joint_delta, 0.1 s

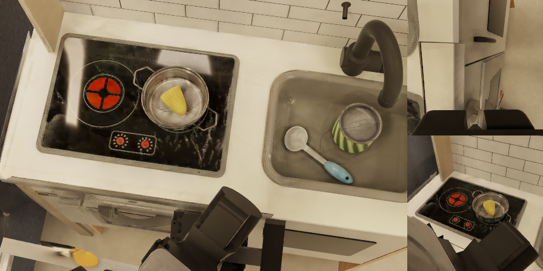R joints -31 90 20 5 -7 59, 233 -71 -15, 41 -11 -90, -91 -5 -41, 0. Camera 98 -115 876, 29 4 -96, 14 -99 0

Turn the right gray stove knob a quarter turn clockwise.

R499528500527503497500
